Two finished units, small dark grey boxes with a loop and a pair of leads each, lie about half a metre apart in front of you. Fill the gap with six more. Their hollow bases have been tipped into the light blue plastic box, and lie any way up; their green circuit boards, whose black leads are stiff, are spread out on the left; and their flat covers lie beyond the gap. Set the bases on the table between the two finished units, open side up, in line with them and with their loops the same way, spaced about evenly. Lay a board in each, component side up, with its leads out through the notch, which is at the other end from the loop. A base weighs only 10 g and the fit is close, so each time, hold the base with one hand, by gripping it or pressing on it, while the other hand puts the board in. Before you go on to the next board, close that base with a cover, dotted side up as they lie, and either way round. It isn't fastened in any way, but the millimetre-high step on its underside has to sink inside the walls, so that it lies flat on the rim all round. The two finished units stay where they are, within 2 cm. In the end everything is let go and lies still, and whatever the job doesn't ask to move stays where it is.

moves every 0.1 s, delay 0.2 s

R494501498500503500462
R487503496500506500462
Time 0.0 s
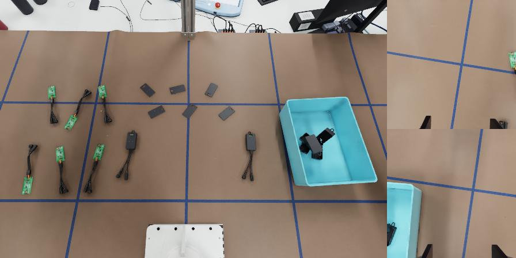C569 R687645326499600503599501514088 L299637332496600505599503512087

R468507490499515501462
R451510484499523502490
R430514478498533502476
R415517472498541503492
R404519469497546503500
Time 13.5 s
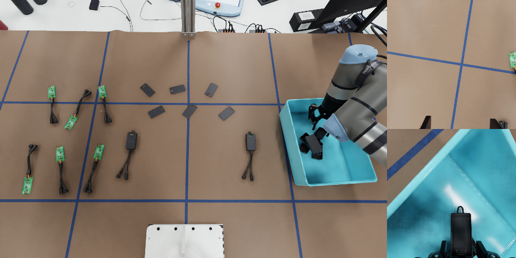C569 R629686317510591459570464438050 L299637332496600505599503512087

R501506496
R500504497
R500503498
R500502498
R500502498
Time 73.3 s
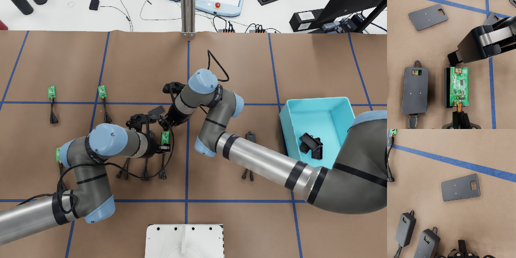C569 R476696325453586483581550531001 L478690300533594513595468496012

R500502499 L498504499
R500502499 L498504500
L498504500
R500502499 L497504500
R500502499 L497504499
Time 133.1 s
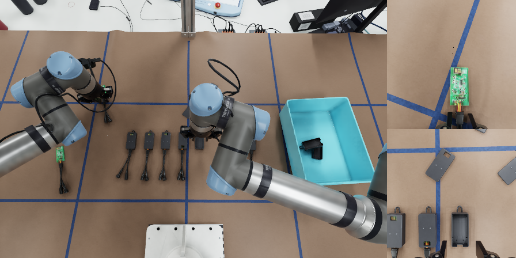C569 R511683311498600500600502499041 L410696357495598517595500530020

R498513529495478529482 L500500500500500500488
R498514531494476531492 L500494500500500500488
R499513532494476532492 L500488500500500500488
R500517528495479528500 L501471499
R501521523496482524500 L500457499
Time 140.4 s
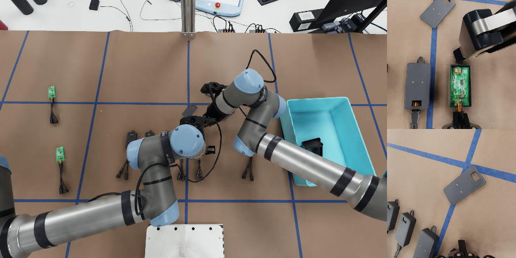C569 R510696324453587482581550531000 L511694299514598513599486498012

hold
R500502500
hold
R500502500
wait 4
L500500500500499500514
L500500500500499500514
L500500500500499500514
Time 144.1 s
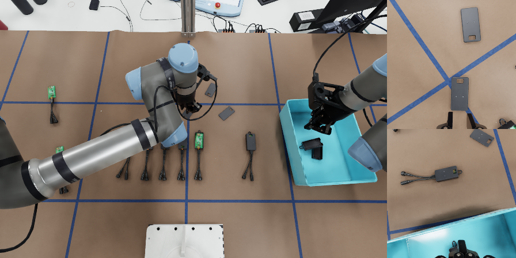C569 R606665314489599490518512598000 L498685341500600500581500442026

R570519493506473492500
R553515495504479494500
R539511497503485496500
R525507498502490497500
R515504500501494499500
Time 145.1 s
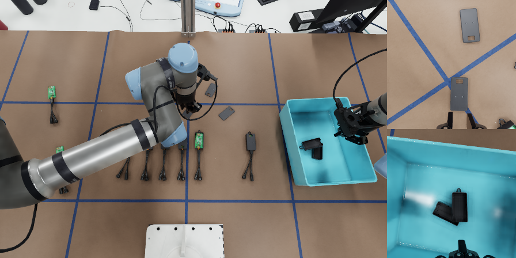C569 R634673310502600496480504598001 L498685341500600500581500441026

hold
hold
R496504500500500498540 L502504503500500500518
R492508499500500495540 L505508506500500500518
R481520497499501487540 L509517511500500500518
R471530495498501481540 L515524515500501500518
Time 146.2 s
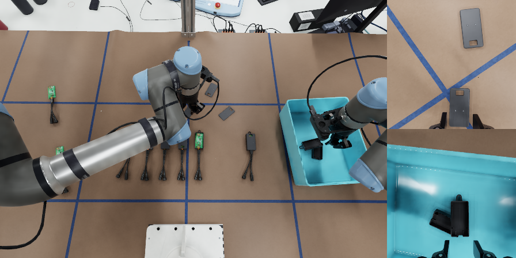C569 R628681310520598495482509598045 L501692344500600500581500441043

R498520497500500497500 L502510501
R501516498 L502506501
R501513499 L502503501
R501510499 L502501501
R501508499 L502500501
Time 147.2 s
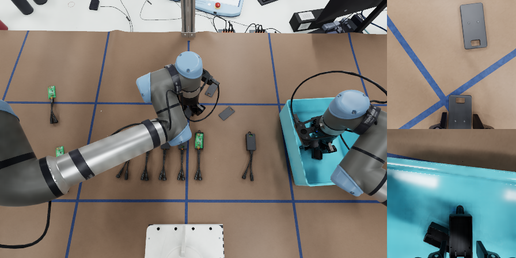C569 R626691309528596495483511598050 L502697345500600500580500441043

hold
hold
R499501499499500500460 L499500500500499500460
R499500499499500500460 L499500500500499500460
R499500499499500500460 L499500500500500500460
hold
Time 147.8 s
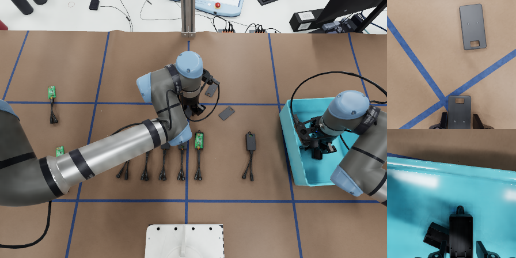C569 R626691308528596494483511598050 L502697345500600500581500441043

R499500500500500500465 L499500500500500500466
R499500501500500500465 L499500500500500500466
R500500501500500500465 L499501500500500500466
hold
hold
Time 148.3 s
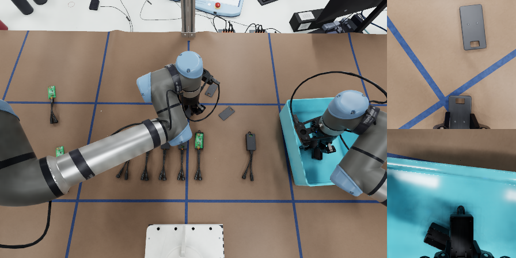C569 R626692308528596494483511598035 L502697345500600500581500441034

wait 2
R499494500 L499494500
R499488500 L498487500
R499478500501502500490 L498472492500496500490
R498470500502504500490 L498458484500492500490
R499455500506520501490 L496460459500479500490
R499443500510534502490 L495467435500468500490
R492435500514551503490 L494481419500461500490
R485430500516563504490 L494492409499458500490
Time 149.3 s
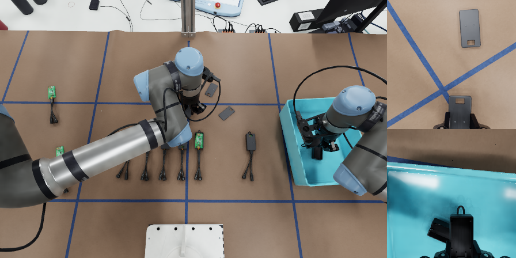C569 R625685308528596494488510599036 L502689341500600500585500447034

R468437499517571504490 L494500417499461500490
R453445499517576505490 L495505426499465500490
R436457498516578505490 L496506443500473500490
R424467498515579505490 L497505457500480500490
R420475498513574505490 L498503473500487500490
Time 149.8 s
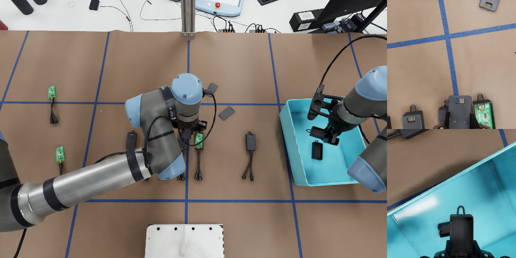C569 R619666308521598494550495587036 L500687317500600500599500484034

R419481498512570505490 L498502484500493500490
R428485498510561505490 L499501491500496500490
R437488498509552504490 L499500495
R453491498507539503490 L499500498
R465494499505528502490
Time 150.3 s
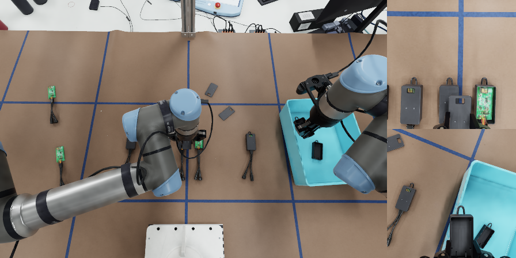C569 R597659308512599496595490528036 L500688309500600500600500498034

R477496499503518501490
R486498499502510501490
R492499499501505501490
R496499499
R497499499
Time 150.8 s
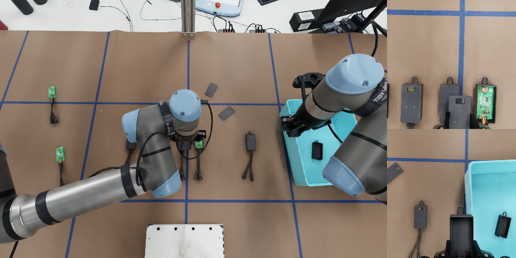C569 R587657308509600498600491499036 L499688308500600500600500498034

R498499499
hold
hold
hold
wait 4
L505501501
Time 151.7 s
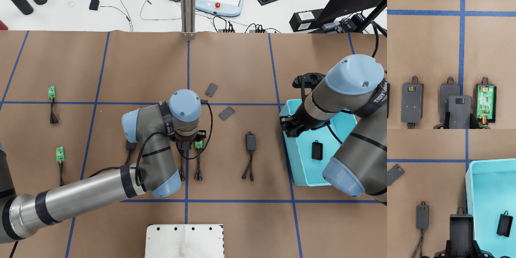C569 R586657308508600498600492498036 L499688308500600500600500498034

L510503502
L521506505
L532508507500501500490
L536509508
L537510509
L529510507
L520510505
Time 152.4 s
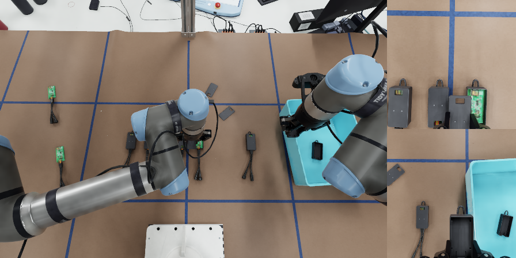C569 R586657308508600498600492498036 L505690310500600500600500498034

L513509503
L507507501
L504504500
L503502500
L502501500
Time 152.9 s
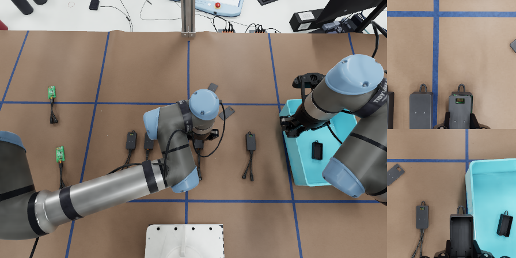C569 R586657308508600498600492498036 L511692311500600500600500498034

L502500500
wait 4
L501501500
L500502500
L500502500
L500503500
L499502500
hold
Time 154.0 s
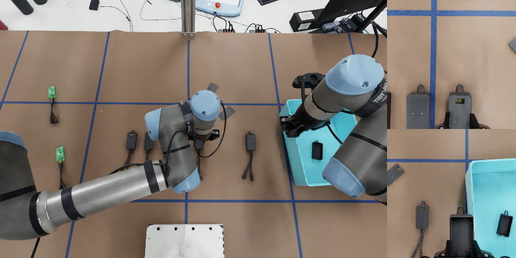C569 R586657308508600498600492498036 L512693311500600500600500498034

hold
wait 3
L499501500500501500514
L499501500500501500510
L499501500500501500510
L500500500500501500510
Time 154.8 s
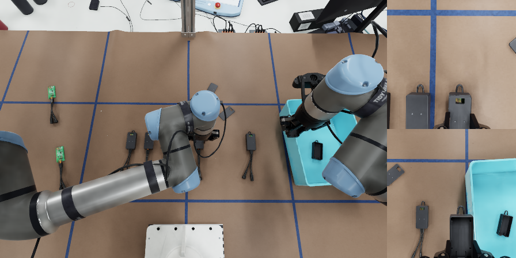C569 R586657308508600498600492498036 L512693311500600500600500497034

L500502500500500500508
L500504500
L500505500
L500506500
L500505500
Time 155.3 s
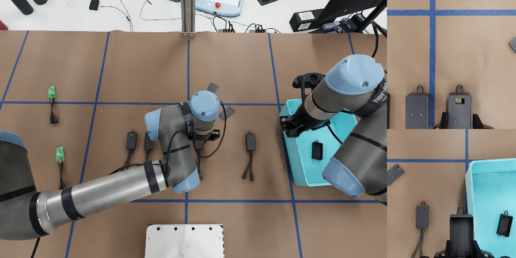C569 R586657308508600498600492498036 L512694311500600500600500497043

L500503500
L501502500
hold
hold
hold
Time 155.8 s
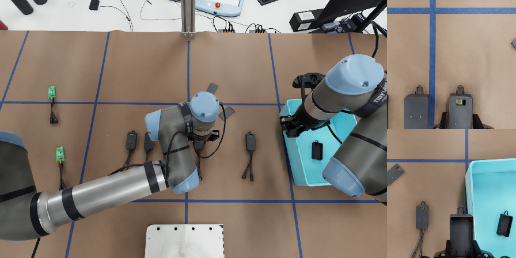C569 R586657308508600498600492498036 L512695311500600500600500497043

hold
hold
hold
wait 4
L499500500500500500460
L499500500500500500460
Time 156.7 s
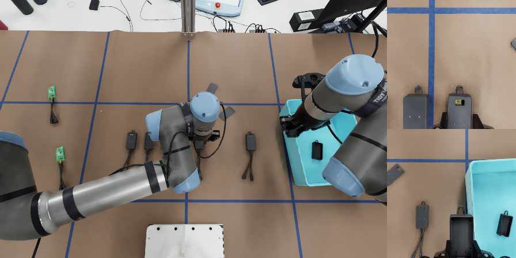C569 R586657308508600498600492498036 L512695311500600500600500497043

L499500500500500500460
hold
L499500500500500500465
L499500500500500500465
L499500500500500500465
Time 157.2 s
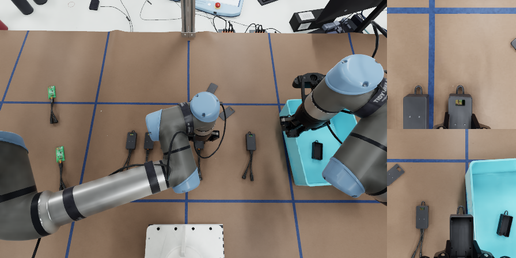C569 R586657308508600498600492498036 L512695311500600500600500497035

hold
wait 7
L500500500500500500514
L500500500500500500509
L500500500500500500509
L500500500500500500509
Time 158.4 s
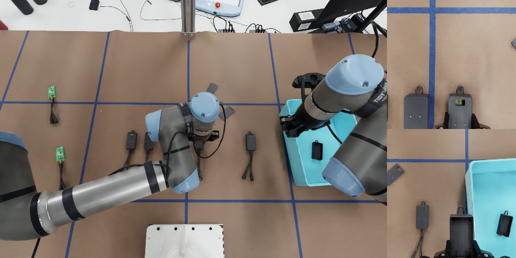C569 R586657308508600498600492498036 L512695311500600500600500497035

L500500500500500500506
hold
L501493500
L501487499
L503482488
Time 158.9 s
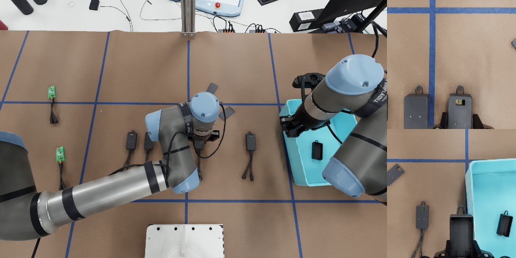C569 R586657308508600498600492498036 L512695311500600500600500497043

L504479477
L504483474
L504488473
L503492480
L502496487
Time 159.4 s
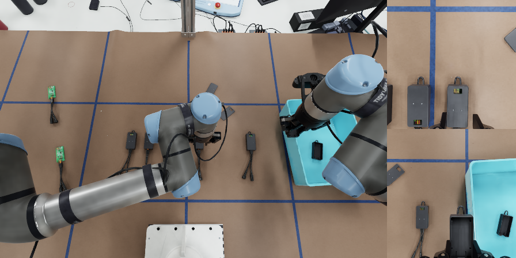C569 R586657308508600498600492498036 L512690307500600500600500497043

L501498492
L501499496
L500500497
hold
hold
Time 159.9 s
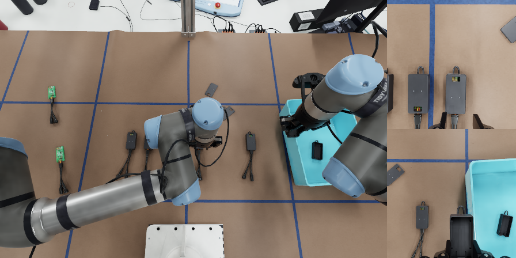C569 R586657308508600498600492498036 L513689303500600500600500497043

hold
R493502500 L500494499500500500484
R486505500 L500487499500500500484
R466511500500500501490 L486478498500499500484
R449518499499500502490 L471470496501498500490
R428526499499501503490 L445473494502496501500
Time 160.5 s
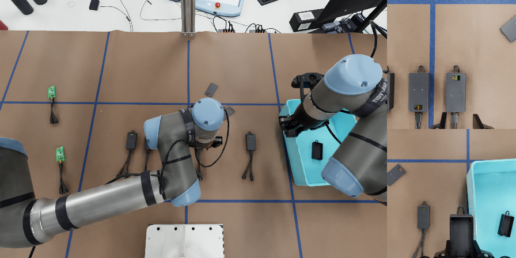C569 R584657308508600498600492498036 L513688303500600500600500497037

R412533498499500504490 L423477492503495501500
R403541498499501504490 L407483490503493501500
R398547497499500504490 L397487489504493501500
R398552497499500505490 L391489488504492501500
R399556497499500505490 L389490487504492501500
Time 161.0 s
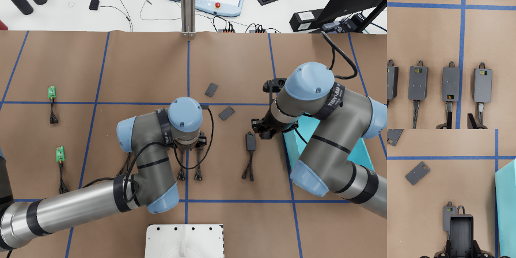C569 R563665308505600498600495498036 L496681300500600502600500501027

R411557497499500504490 L388492487504492501500
R422556497499500504490 L388494487504492501500
R444554497 L388496487505492500500
R463552498 L389497487505492500500
R479544498 L389500487505491500500
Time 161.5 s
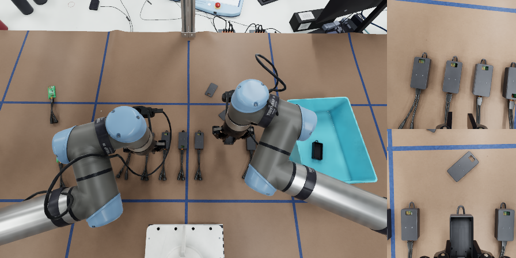C569 R535681308500600497600499498036 L463679297498600506600501509027

R489537499 L389501487505491500500
R495528499 L389504487505491500500
R498521499 L389506487504492501500
R499514499 L389508487504492501500
R499508499 L389509487504492500500
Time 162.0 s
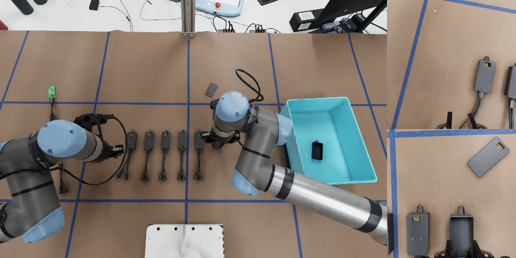C569 R528693308499600496600501498036 L429680293497599510598501518027

R500505500 L395509488504492500500
R500503500 L401509488504493500500
L415508490504494500500
L427507491503495500500
L443506494503496500500
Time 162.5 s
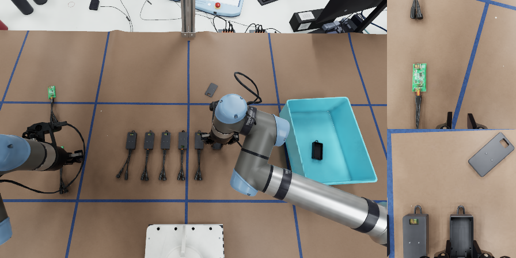C569 R528696308499600496600501498036 L397683289496599514597501526027

L457504496502497500500
L472503498
L483502499
L491501500
L495501501
